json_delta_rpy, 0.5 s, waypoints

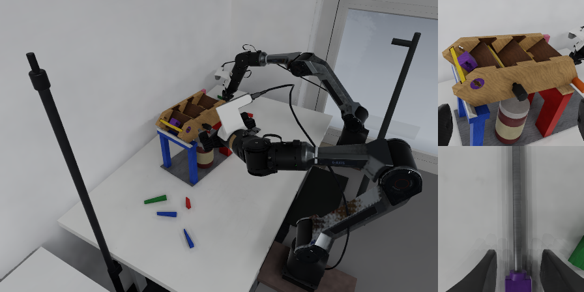R 559 -311 39, 34 10 -94, 26 -97 -1, 30. L 308 203 299, 77 -57 -28, -54 -82 18, 88. Camera -27 787 775, 38 -68 -63, -87 -49 0

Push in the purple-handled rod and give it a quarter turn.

{"right": {"position": {"x": 10.3, "y": 2.3, "z": -17.0}, "rotation": {"roll": 0.1, "pitch": -1.0, "yaw": 0.3}}, "left": {"position": {"x": 1.1, "y": -3.4, "z": -4.4}, "rotation": {"roll": -1.4, "pitch": 1.5, "yaw": -1.3}}}
